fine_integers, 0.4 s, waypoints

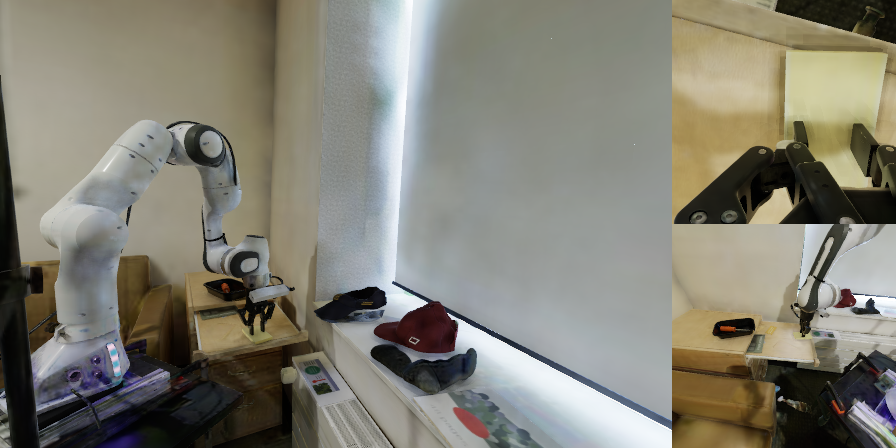R 506 -45 24, 1 1 -100, -91 41 -1, 39. Camera -380 -821 555, 88 46 -12, 46 -89 2
50598,-4539,2417,-16954,26264,-33,3889

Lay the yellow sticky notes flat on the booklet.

50132,-4562,2551,-17205,26383,56,9122
